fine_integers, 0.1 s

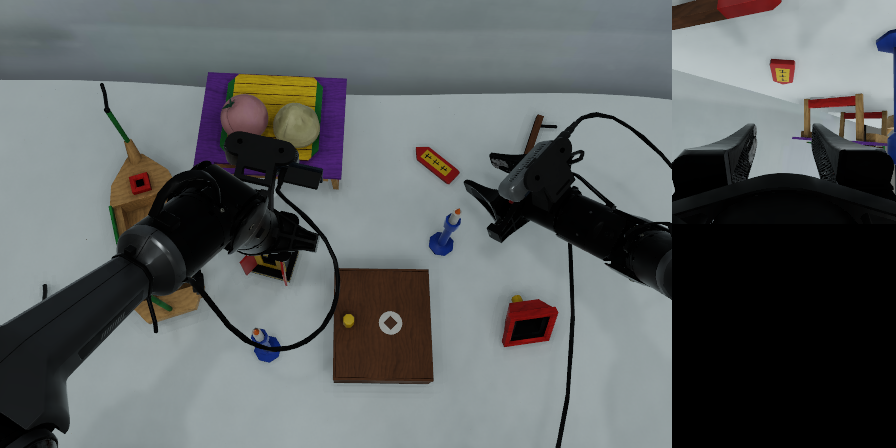R 515 -164 86, 59 65 -48, -76 65 -7, 46. L 401 116 121, 24 -5 -97, 19 98 0, 37. Camera 163 18 791, 36 2 -93, 6 -100 0
51535,-16446,8603,-9234,18893,4547,4561,40136,11649,12067,2758,28858,-345,3715

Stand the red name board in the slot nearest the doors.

52751,-16163,5622,-9180,19115,4988,4642,40118,11620,12077,2758,28858,-345,3756
